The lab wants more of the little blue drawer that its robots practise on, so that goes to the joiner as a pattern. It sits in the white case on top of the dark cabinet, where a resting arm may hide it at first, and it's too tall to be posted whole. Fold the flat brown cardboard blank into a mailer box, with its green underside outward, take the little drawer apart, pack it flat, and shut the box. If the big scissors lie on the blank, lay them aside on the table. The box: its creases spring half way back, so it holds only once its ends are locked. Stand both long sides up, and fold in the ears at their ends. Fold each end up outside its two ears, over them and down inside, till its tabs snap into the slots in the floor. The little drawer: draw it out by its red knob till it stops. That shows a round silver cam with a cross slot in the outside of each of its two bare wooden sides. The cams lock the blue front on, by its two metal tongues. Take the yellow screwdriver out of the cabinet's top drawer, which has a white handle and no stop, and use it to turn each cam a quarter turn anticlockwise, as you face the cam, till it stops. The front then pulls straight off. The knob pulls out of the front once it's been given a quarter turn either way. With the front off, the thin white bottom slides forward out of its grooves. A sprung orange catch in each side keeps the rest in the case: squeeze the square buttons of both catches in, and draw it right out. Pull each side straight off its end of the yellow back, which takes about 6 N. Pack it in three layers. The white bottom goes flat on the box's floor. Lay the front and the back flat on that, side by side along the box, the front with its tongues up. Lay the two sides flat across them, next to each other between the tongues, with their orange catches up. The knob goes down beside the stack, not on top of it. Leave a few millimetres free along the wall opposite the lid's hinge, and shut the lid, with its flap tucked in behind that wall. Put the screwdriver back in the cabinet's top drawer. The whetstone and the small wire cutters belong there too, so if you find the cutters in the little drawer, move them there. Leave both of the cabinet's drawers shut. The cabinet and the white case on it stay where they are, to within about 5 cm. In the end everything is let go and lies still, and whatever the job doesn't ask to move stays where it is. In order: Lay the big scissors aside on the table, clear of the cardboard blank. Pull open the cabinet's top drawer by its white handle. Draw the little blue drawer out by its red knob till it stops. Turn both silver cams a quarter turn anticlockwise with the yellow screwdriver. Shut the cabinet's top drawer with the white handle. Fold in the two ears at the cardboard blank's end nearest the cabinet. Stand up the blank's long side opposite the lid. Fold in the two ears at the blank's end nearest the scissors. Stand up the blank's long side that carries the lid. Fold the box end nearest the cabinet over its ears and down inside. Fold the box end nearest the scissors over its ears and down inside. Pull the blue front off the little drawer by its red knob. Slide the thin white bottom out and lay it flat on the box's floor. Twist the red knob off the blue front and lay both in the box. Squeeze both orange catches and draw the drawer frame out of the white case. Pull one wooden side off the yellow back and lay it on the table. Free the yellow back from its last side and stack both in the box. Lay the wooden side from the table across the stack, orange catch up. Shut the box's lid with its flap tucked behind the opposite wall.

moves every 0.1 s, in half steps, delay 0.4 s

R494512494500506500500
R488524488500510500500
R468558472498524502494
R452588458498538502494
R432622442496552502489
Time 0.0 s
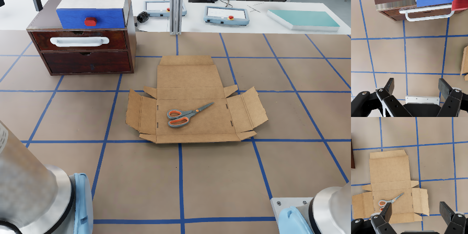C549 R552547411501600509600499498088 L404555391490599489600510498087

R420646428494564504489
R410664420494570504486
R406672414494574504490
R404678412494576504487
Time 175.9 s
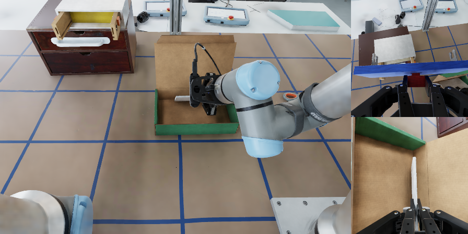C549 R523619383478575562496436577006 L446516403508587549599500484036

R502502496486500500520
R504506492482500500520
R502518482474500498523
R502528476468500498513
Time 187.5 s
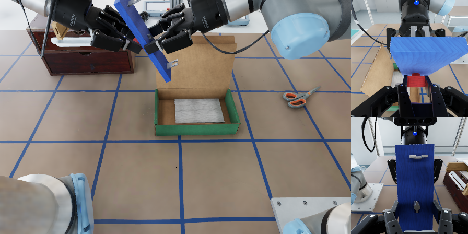C549 R483560365412547498496498600062 L481561365585552502502501400036

R518488500
R530482502
R540476502 L498504500
R548470504 L496506500
R556466506 L494506500
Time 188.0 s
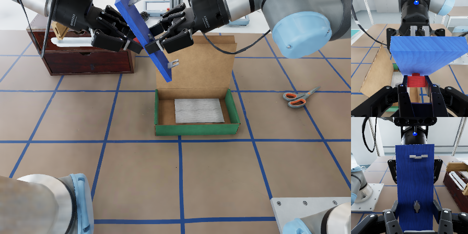C549 R483559364412547497496499600062 L481561365586551502502500400036

R554470504 L492508498
R542478502 L492508498
R526486500 L494506498
R514490500 L496506500
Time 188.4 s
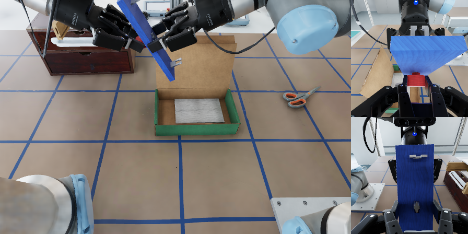C549 R486558364412547497496499600062 L482560365586551502502501400036

R506492500 L498504500
R500496502 L500504500
R496498502
R494500502
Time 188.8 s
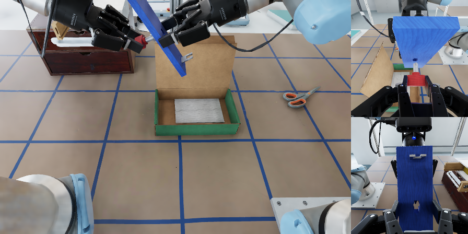C549 R491555365412547497496499600062 L481560365586551502502501400036

R494502500
R496504500
R498504500
hold
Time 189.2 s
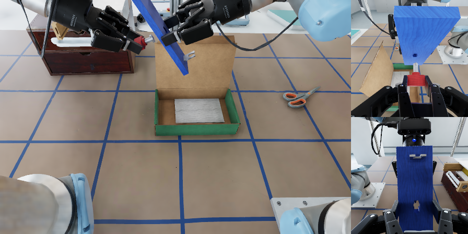C549 R492554365412547498496498600062 L481561365586552502502500400036

hold
hold
hold
hold
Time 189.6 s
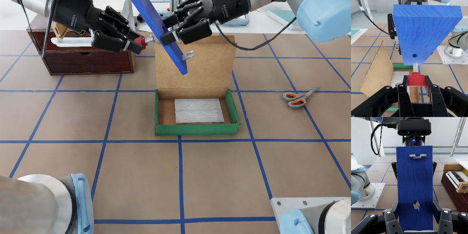C549 R491554365412547498496498600062 L481561365586552502502500400036

L486492500
L472484498
R506510502500500494490 L448478500500500502490
R512520502500498486490 L430476500500500506490
R532548508498498466490 L416506506504496526490
R548572512498498450490 L410538508506494546490
R566600516498496430490 L402576514510492568490
R580622520498496416490 L394602520512490584490
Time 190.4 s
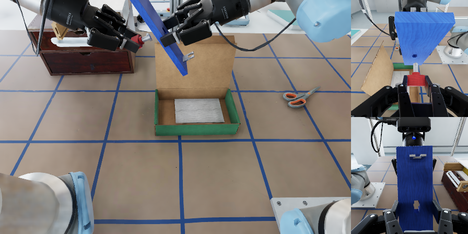C549 R492555365412547497496499600062 L478560365586552502502500400036

R590634522498494408490 L388622522514488594490
R598642524496494402490 L384630524516486600490
R598644524496496400490 L386628526516486598490
R598646524496496398490 L390622526516486596490
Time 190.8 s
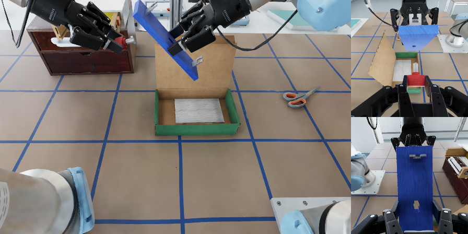C549 R497563366423563496495500600062 L468563366576565504503503400036

R590656526498496410490 L410598522514488578490
R582666526498496422490 L428578518510490562490
R568670526500496438490 L452550512508494540490
R556670526500498450490 L470530506504496524490
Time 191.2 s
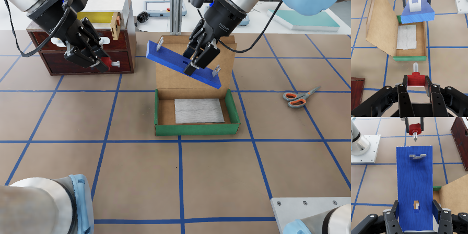C549 R508581368453588493494505600062 L455579368544589511505510401036

R540644518500498464490 L484516504502498514490
R530616514500498472490 L492508502500500508490
R518576508500500482490 L496504500
R510546506500500490490
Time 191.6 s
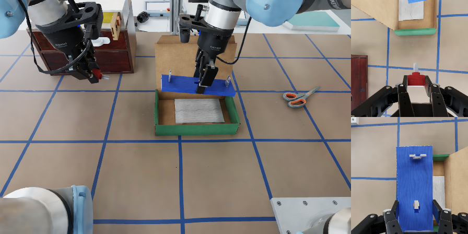C549 R518600371486599491494508600062 L446589371518597517505516401036

R504524504
R500512502
R498506502
R498504502
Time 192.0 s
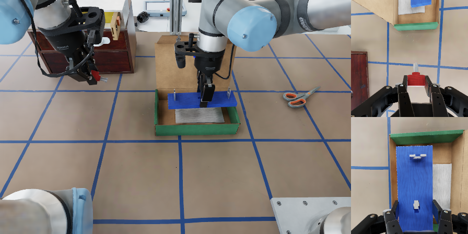C549 R523615373499600491495509599062 L445590371513598517505517402036

hold
hold
hold
hold
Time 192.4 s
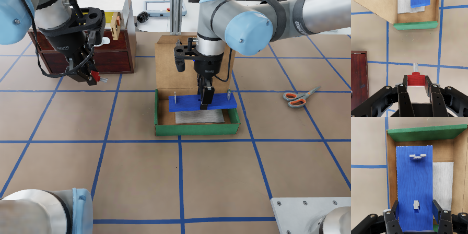C549 R523617373500600491495509599062 L444591371513598517504517402036

hold
R500512498
R500526498
R500550498
R500568498
R500580498
R500588498
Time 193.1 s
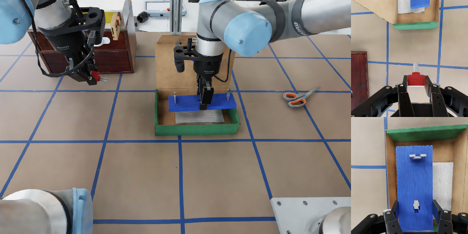C549 R523618373500600491495509599062 L445590371513598517505517402036

R500578498
R502566498500502500490
R502552498
R502540498
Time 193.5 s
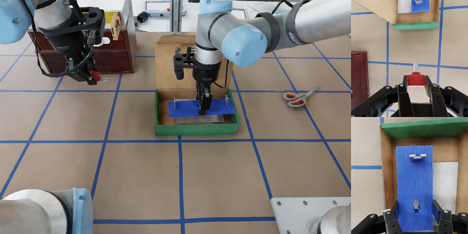C549 R523625373500600491495509599062 L445590371513598517505517402036

R502528498500502500514
R502518498500500500507
R500510498500500500507
R500506498500500500507
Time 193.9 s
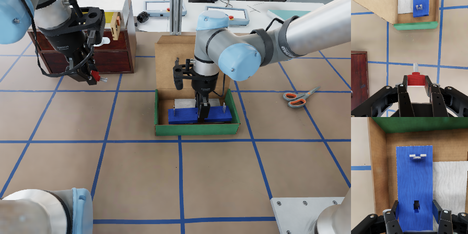C549 R523633373500600491495509600062 L445590371513598517505517402036

R500502498500500500507
R500502500
hold
hold
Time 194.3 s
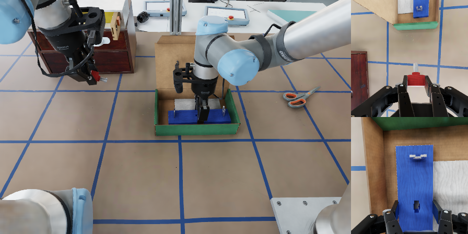C549 R523636373500600492496508600068 L444590371513598517505517402036

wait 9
R500482500
R500468500
R502428500
R502394500
R516372494504510502500
R532360486506520504500
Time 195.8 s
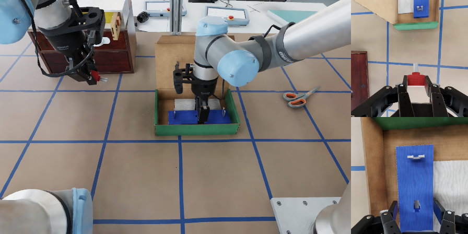C549 R523636373500600491496509600069 L444590371513598517505517402036

R562350472512538510491 L514506502
R588344458516554514491 L528512506
R608340446520566516485 L566528514
R622340438522572518485 L600542520
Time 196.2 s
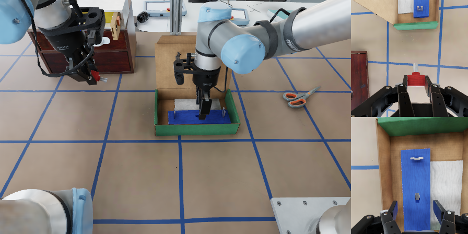C549 R523626373500600492497508600069 L444590371513598517505517402036

R628338436524576520483 L636556528
R630340434524578520488 L662564532
R624348436524576518486 L680568536
R618358440522572518490 L690572538
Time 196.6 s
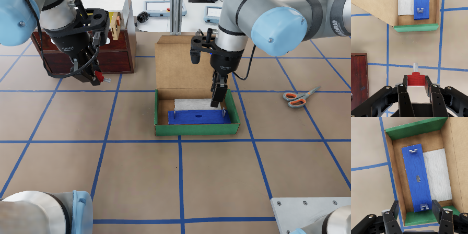C549 R533607369494600498516503599062 L448592372513598517504517402036

R594386450518558514491 L686572536
R574410460514546512494 L678572536
R548442472508530508500 L634578534
R528466482506518504500 L594584532
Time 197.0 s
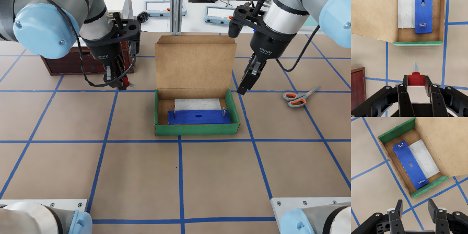C549 R548587361488599511547496588049 L466599375513598517504516401036

R514482490502510502500 L552580528
R506492496 L524574526
R504496498 L510552518
L502534512
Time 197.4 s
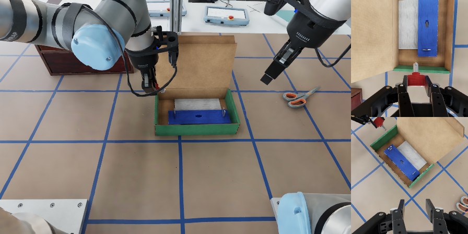C549 R558575356486597520564493576043 L486608379513598517504517401036

L500520506
L498510502
L498506502
hold
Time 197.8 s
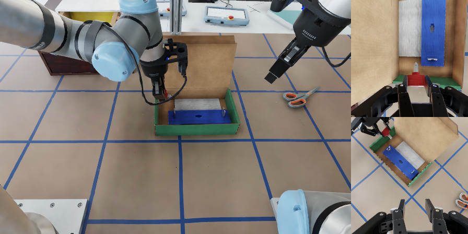C549 R559574355486597521567493574042 L491617382513598517504517402036

hold
hold
hold
hold
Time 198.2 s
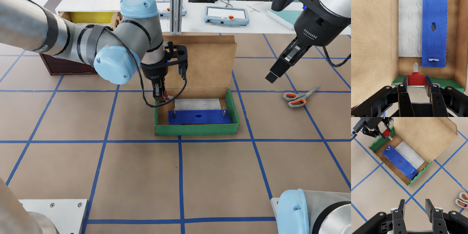C549 R560574355486597521567493574042 L491619383513598517504517402036

hold
L502512502
L504526504
L508552510
L510572512
L510570512
L510562510
L508550508
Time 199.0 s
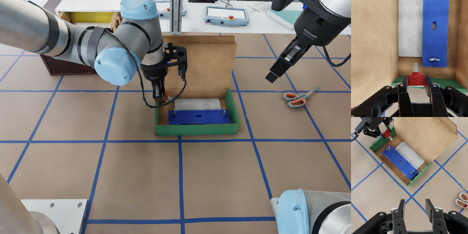C549 R560574355486597521567493574042 L491620383513598517504517402036

L506540506
L506526504
L504516502
L502510500500502500514
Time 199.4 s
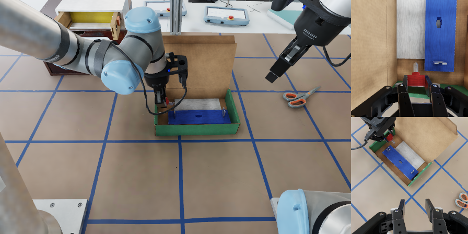C549 R560574356486597521567493574042 L492628385513598517504517402036

L502504500500502500510
L502502500500502500510
L502500500500500498510
L502500500500500498505
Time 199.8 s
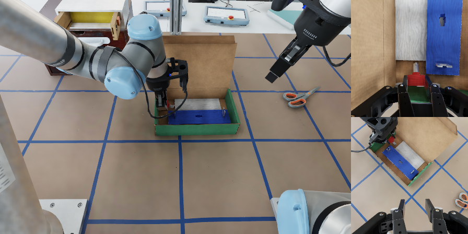C549 R560574356486597521567493574042 L492632385513598517504517402036

hold
hold
hold
hold
